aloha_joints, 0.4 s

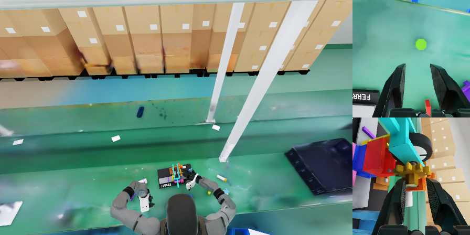R joints -34 -44 40 17 -31 -31 -3, 332 -39 115, 56 80 -19, 31 0 95, 25. L joints -87 79 -107 -1 19 -52 -47, 168 211 66, -24 -5 -97, -17 99 -1, 33. Camera -47 25 1129, 66 -4 -75, -7 -100 -1
[-1.516, 1.383, -1.871, -0.017, 0.337, -0.908, -0.826, 0.40, -0.597, -0.762, 0.700, 0.295, -0.543, -0.540, -0.045, 0.31]

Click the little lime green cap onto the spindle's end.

[-1.490, 1.403, -1.885, -0.041, 0.361, -0.913, -0.812, 0.40, -0.597, -0.762, 0.700, 0.295, -0.543, -0.540, -0.045, 0.31]
